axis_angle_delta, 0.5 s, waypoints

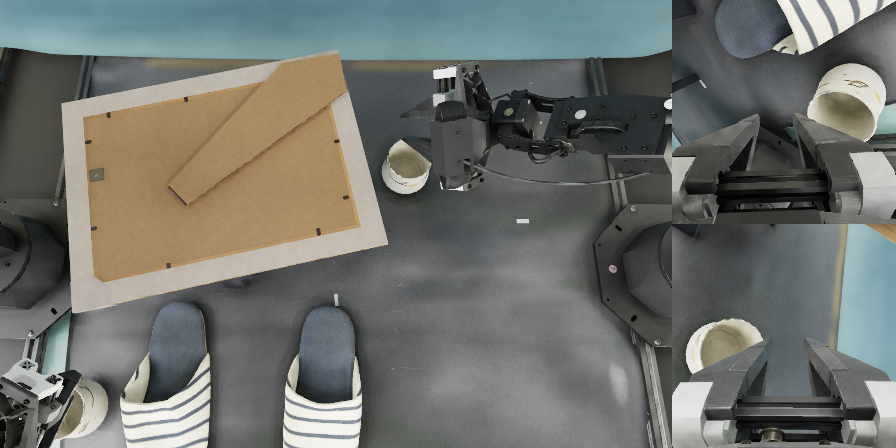R 180 -90 117, 33 71 -63, 80 15 59, 26. L -165 320 115, 49 -13 -86, -75 43 -50, 28. Camera -128 -2 681, 29 2 -96, 1 -100 -1

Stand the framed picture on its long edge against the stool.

right position: -0.9 2.4 3.5; rotation: 0.36 -0.68 0.64 37.6; gripper: 3.3
left position: 3.4 -4.0 3.1; rotation: -0.45 -0.89 0.10 29.5; gripper: 3.5
